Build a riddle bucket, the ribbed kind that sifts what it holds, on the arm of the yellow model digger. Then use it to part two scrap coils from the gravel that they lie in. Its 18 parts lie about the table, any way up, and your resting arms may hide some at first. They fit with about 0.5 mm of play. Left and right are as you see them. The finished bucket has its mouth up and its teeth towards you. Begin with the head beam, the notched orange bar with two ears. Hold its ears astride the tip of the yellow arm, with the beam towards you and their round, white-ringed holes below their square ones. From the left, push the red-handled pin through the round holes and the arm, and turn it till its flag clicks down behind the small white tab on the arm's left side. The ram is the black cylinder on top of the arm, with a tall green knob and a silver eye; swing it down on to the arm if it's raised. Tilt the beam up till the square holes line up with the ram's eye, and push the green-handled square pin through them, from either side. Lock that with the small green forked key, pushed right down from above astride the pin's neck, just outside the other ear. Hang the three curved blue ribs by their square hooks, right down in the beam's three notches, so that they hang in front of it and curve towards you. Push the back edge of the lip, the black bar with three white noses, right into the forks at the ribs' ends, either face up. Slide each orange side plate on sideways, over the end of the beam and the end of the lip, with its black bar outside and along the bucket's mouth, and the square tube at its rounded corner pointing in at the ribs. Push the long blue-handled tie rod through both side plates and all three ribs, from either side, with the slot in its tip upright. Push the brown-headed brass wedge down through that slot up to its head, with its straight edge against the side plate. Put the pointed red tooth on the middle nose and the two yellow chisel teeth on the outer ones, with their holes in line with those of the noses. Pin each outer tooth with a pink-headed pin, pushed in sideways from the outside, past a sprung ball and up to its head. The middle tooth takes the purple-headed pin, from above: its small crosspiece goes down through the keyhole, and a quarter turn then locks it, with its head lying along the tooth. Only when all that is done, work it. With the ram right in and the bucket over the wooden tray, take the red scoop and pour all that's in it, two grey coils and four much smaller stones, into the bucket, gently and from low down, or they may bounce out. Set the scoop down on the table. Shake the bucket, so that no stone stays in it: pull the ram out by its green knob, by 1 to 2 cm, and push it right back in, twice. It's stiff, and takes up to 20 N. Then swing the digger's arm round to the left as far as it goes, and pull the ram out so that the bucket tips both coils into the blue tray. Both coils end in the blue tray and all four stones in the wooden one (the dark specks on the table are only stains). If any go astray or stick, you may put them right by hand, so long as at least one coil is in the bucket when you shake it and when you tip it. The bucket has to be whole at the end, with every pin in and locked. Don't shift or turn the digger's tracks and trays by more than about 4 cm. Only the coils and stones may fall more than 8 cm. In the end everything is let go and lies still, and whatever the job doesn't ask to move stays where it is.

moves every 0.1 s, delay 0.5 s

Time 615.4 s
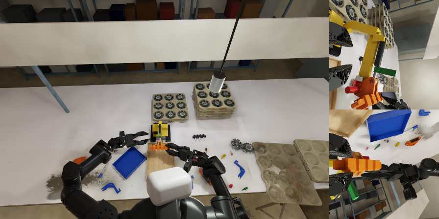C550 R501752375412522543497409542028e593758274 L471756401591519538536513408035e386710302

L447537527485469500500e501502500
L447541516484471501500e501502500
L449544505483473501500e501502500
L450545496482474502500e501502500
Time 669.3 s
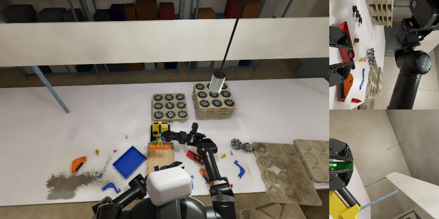C550 R496736392403477507497539592015e578752305 L534787358592498539539496408025e417759276

R500502500
hold
hold
hold
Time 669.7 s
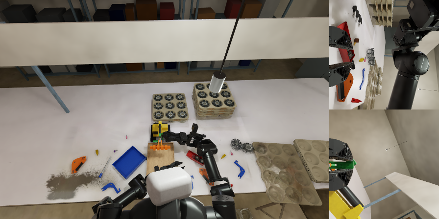C550 R496737392403477507497540592015e579753304 L534787358592498539539496408025e417759276

R500502499
R500503499
R500505498
R500505498
R500504498
R500502499
hold
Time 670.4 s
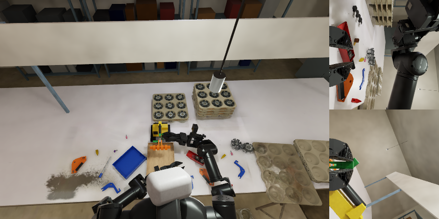C550 R496738391403477507497540592015e581752304 L534787358592498539539496408025e417759276

hold
R500503499
R500504498
R500505498
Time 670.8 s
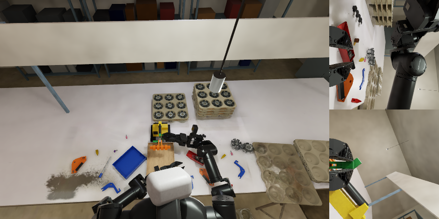C550 R496739391403477507498540592015e581753304 L534787358592498539539496408025e417759276

R500504498
R500504498
R500504499
R500504499e506498500
R500505498e507498500
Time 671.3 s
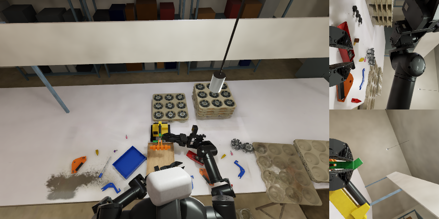C550 R496740391403477507498540592015e581753303 L534787358592498539539496408025e417759276

R500506498
R500505499
R500505498
R500504498
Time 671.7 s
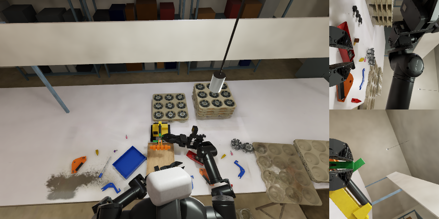C550 R496741390403477507497540592015e581753303 L534787358592498539539496408025e417759276

R500503499
hold
hold
hold
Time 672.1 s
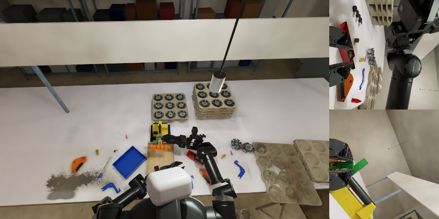C550 R496743389403477507497540592015e582753302 L534787358592498539539496408025e417759276

R500501499499499500521
R500501499499499500521
R500501500499500500519
R500499501500500500508
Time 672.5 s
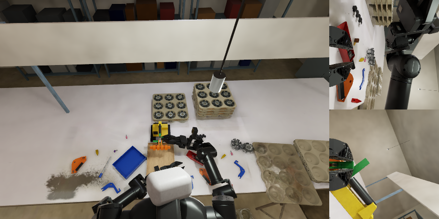C550 R496744389403477507498540592015e582753302 L534787358592498539539496408025e417759276

hold
hold
hold
hold
hold
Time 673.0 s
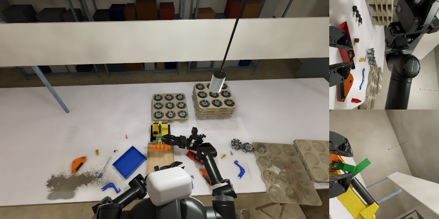C550 R496745389403477507497541591033e582753302 L534787358592498539539496408025e417759276

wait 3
R508501499e502501497
R523504498501501500500e505502493
R529505499e506503491
R518504500e503502495
R505501501
hold
hold
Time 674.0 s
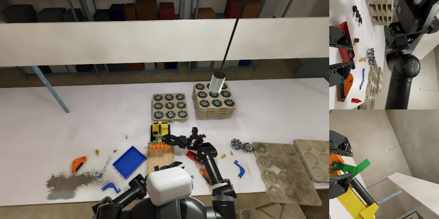C550 R498744388403477506496540592035e582753302 L534787358592498539539496408025e417759276

hold
R514502507502502495500e507496502
R548506524505506484500e525485508
R592501544509513472500e544470513
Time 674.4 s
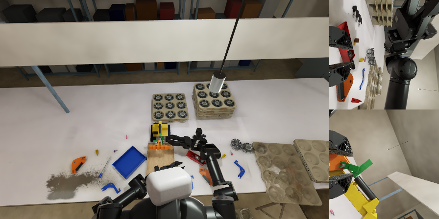C550 R504746388403478507497540592035e585753300 L534787358592498539539496408025e417759276

R623487553510518466500e553459512
R624473546509519469500e549458508
R588472529507514480500e532469504
R538484511503506492500e513486501
R507497502
hold
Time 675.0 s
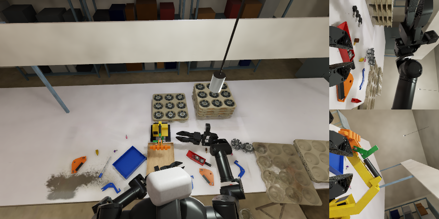C550 R528749400402505518518531593035e594747303 L534787358592498539539496408025e417759276

hold
hold
R498504498500499498500e501500499
R493515492499498493500e503500497
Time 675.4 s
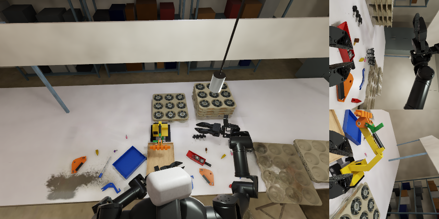C550 R556741411409525534538517591035e606736305 L534787358592498539539496408025e417759276

R488531483497496486500e506500493
R484547474495494480500e508500489
R482559464494492476500e510500487
R482567454494490472500e511499484
R484571444494488470500e513498482
R486571435495486470500e514497480
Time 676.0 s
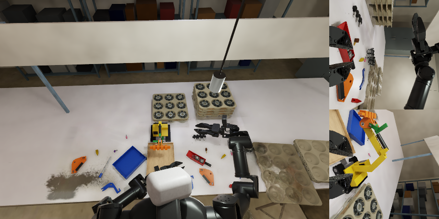C550 R555745409411532532538515591035e607736304 L534787358592498539539496408025e417759276

R489567428497485472500e514497478
R490561422498483475500e514496477
R491552418498483478500e514494478
R492542418498484481500e513492480
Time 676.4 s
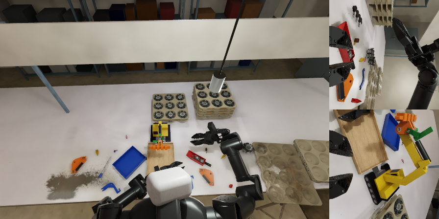C550 R549768394425564519532508594035e611736299 L534787358592498539539496408025e417759276

R492530420499484485500e512492481
R491520426499485490500e511491482
R491512433499488493500e510491484
R493506445500491496500e508492487
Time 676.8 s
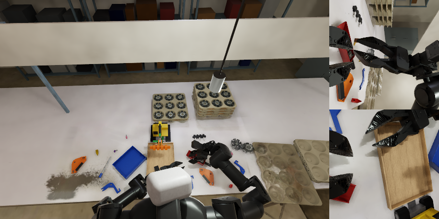C550 R546793366453588505514501599035e617734291 L534787358592498539539496408025e417759276

R493502458499493498500e506494490
R497501475499496499500e503497495
R498501489e501498498
R500501497
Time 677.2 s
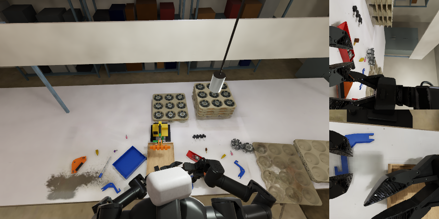C550 R544804337471596498494500600035e621731284 L534787358592498539539496408025e417759276

hold
hold
hold
R499506499
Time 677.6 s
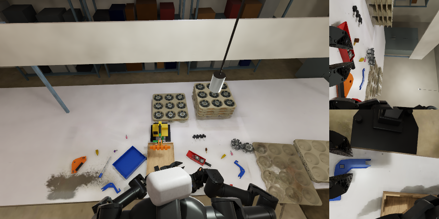C550 R542805323474596495486501599035e624729281 L534787358592498539539496408025e417759276

R498511498501499499500
R498513497
R496512498
R497512500
R497510500
R498507499
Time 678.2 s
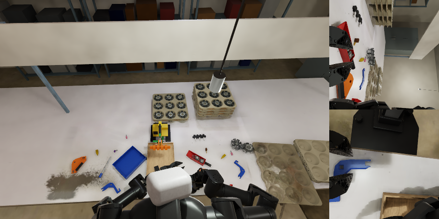C550 R542806323474597496485500599035e624729280 L534787358592498539539496408025e417759276

R498506499
R499504499
R500502500
R500501500500500500465
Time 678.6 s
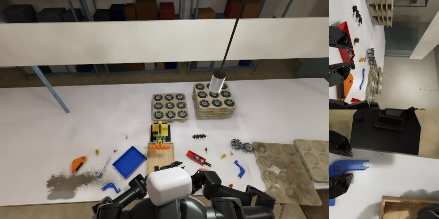C550 R541811322475597496485500599035e622731280 L534787358592498539539496408025e417759276

R500501500500500500465
R500500500500500500474
R500500500500500500477
R500500500500500500477
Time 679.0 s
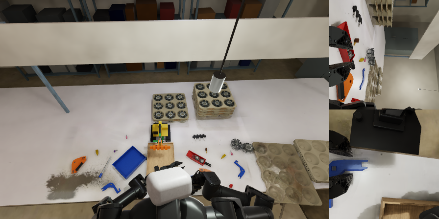C550 R540813322475597496485500599035e622732280 L534787358592498539539496408025e417759276

R500500500500500500477
R500494500
R500488500
R500486502
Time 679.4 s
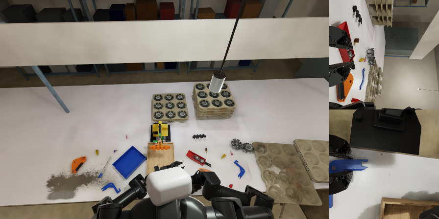C550 R541813322475597496485500599024e622732280 L534787358592498539539496408025e417759276

R500485503
R500485502
R501484503
R501490502
R500496502
R500499501
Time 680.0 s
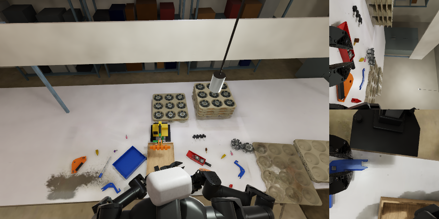C550 R540809322475597495484501599024e622731281 L534787358592498539539496408025e417759276

hold
hold
hold
L490501505501501500500e496498503
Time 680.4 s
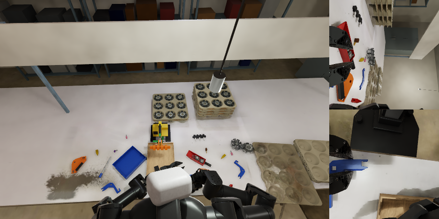C550 R540804322475597496484500599024e623730282 L534787358592498539539496408025e417759277

L464501518506502502500e485491509
L427499536512502506500e470480516
L394490551517502509500e458469521
L373476555521501511500e454461521
L366463551523500514500e455457518
L374457539523500515500e460457512
L397458527519500513500e470464508
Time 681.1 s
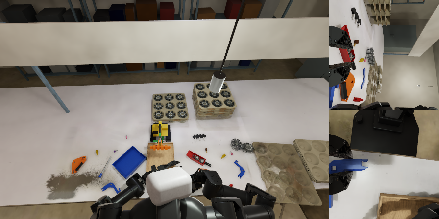C550 R540804322475597496484500599024e623730282 L525787360593497536536502407025e413756278

L435472515512499509500e482476504
L473487507505499504500e492490501
L495497501
hold
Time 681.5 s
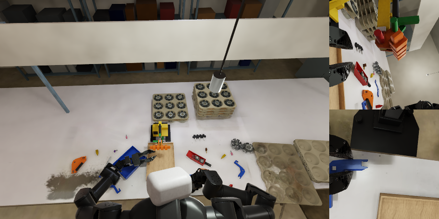C550 R540804322475597496484500599024e623730282 L477776376595502532529533410025e397743285

hold
hold
R493500509504498502490e499501502
R474498532513493506490e495504510
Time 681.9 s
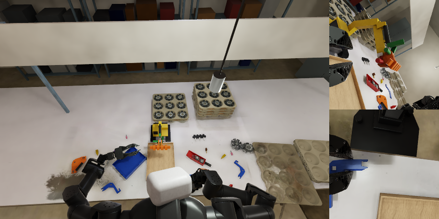C550 R540804322475597496484500599024e623730282 L455767381594508533525548416025e389734286

R452492554522487510490e490506521
R438484562526484512490e487506528
R439479553524485512490e487504528
R457483533516490508490e491501520
R483493513507496503490e496500509
R496499503
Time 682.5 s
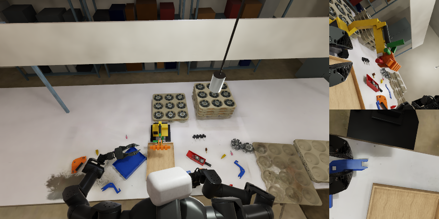C550 R533803331469595506478486597024e621731284 L455766381594508533525548416025e389734286

hold
hold
hold
R498500501501499501490e500499500
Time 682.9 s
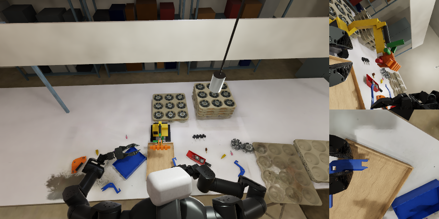C550 R512796347453585524466457584024e617733293 L455766381594508533525548416025e389734286

R493499505503498502490e499499503
R486497509505496503490e497499507
R476495513508494505490e495500511
R468492516510492507490e493499514
R463490515512489508490e492498517
R458487515514488510490e491496519
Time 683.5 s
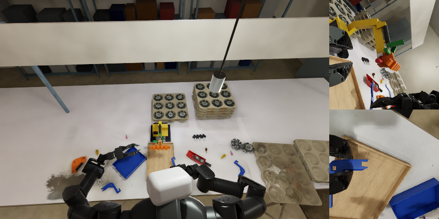C550 R511796348451584526466455582024e617732294 L455766381594508533525548416025e389734286

R455485511515487512490e490494522
R453482505514485513490e489492524
R454480499513483514490e488490526
R458478494513483515490e487487527
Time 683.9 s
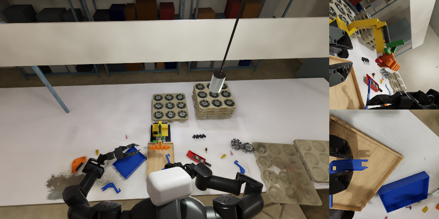C550 R500793353442575530463442572024e614732298 L455766381594508533525548416025e389734286

R465478488511483516490e487484527
R472478482509482516490e487481527
R482479481507482515490e486478527
R493479481505482514490e486475526
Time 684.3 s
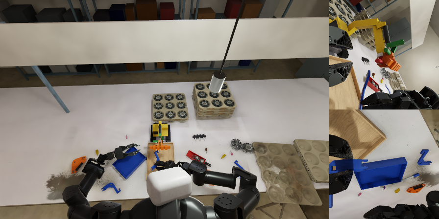C550 R480786355422555529463422551024e610730307 L455766381594508533525548416025e389734286

R503479483502483513490e487473525
R513479488500485512490e487471523
R520478493498487510490e488470520
R526477499497489508490e489469518
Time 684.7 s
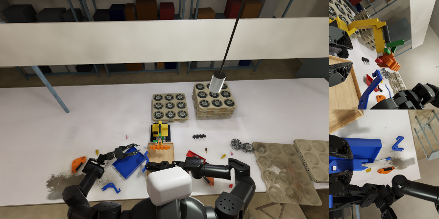C550 R466775348405530513475408530024e605723317 L455766381594508533525548416025e389734286

R530474505496491507490e489468515
R532473510495493505490e490469513
R532473514494495504490e490471511
R530472518494497503490e491473508
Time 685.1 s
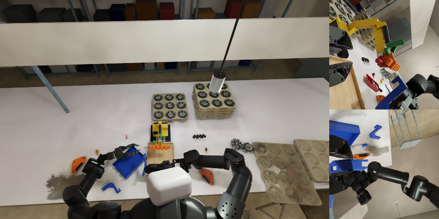C550 R468765340401509490489404525024e599713326 L455766381594508533525548416025e389734286

R527474519495498502490e492476506
R523475519496500502490e494479505
R518479516497500501490e495482503
R513484512497500500490e496487502
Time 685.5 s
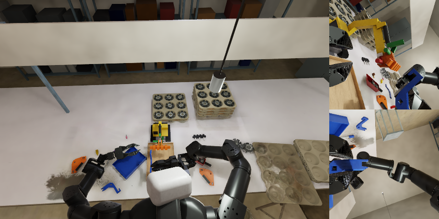C550 R480753341403497477495405532024e595701332 L455766381594508533525548416025e389734286

R507491508e498492501
R503497503e500497500
hold
hold
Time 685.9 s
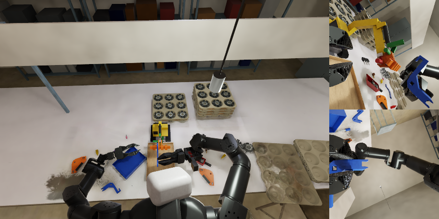C550 R490742348404491475498408540024e592692334 L455766381594508533525548416025e389734286

hold
hold
R501500504e498501501
R502502513e489504505
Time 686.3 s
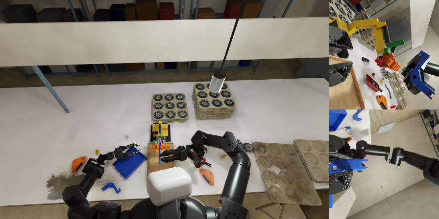C550 R493739351404491475498409541024e590690335 L455766381594508533525548416025e389734286

R502503523e478507509
R501504529e471510511
R499503530e469512510
R497501527e472511508
R497500518e481508505
R498501508e492503502
hold
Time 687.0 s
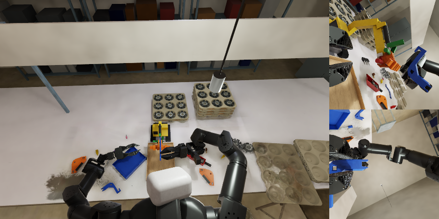C550 R494739357404490475499409542024e586691337 L455766381594508533525548416025e389734286

hold
hold
hold
R500503498
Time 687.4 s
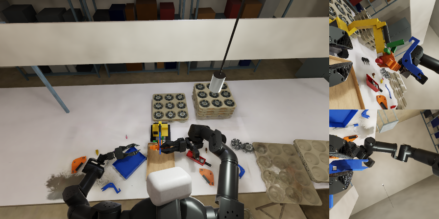C550 R493739366404491475498409541024e576694340 L455766381594508533525548416025e389734286

R500505497
R501506497
R501505498
R500504498
R500504498
R500505498e506506498
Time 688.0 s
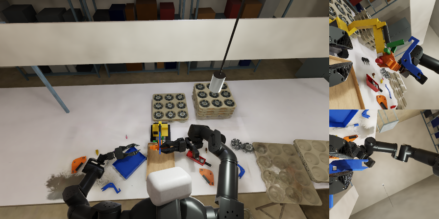C550 R493740365404491475498409541024e576695340 L455766381594508533525548416025e389734286

R500505498e507506498
R500502499
hold
R500502499
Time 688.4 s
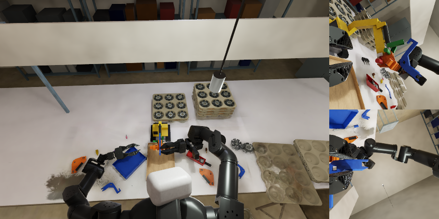C550 R493741364404491475498409541024e576696339 L455766381594508533525548416025e389734286

R500503499
R500503498
R499503498
R499503498
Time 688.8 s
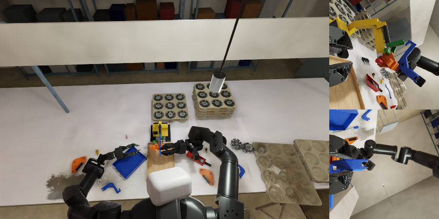C550 R493743364404491475498409542024e578698339 L455766381594508533525548416025e389734286

R500502499
hold
hold
hold
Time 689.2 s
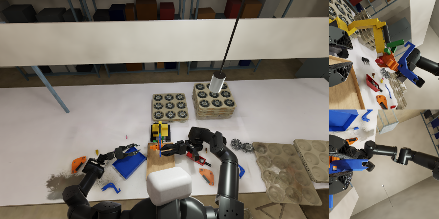C550 R493744363404491475498409541024e578698339 L455766381594508533525548416025e389734286

hold
hold
hold
hold
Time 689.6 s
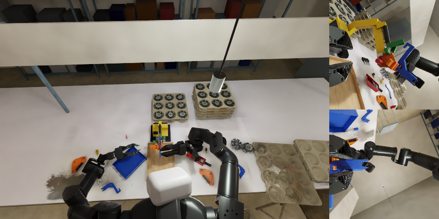C550 R493745363404491475498409541024e578699339 L455766381594508533525548416025e389734286

R500504496
R501508493499499500490
R501511492
R500513493
R500514494
R500513494
R500508496
R500508496
R500509496e502510498
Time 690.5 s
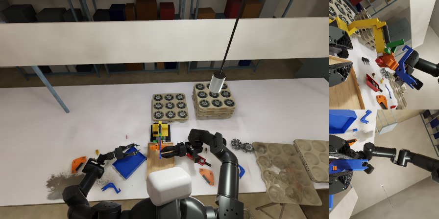C550 R493748361404490474498409542024e579700338 L455766381594508533525548416025e389734286

R500509496e502511497
R500507497
R500507497
R501508497
